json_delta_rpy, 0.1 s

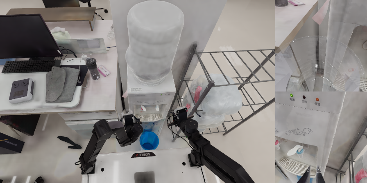R 265 -217 107, 91 24 -33, 26 -96 3, 9. L 299 79 6, 93 12 -34, 12 -99 -2, 74. Camera -130 40 947, 56 -4 -83, -6 -100 0

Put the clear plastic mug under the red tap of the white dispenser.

{"right": {"position": {"x": 6.1, "y": 20.5, "z": -4.6}, "rotation": {"roll": -0.2, "pitch": 1.2, "yaw": 3.2}, "grip": 0.09}, "left": {"position": {"x": -0.5, "y": -11.8, "z": -16.9}, "rotation": {"roll": -0.2, "pitch": -0.1, "yaw": 0.7}, "grip": 0.71}}
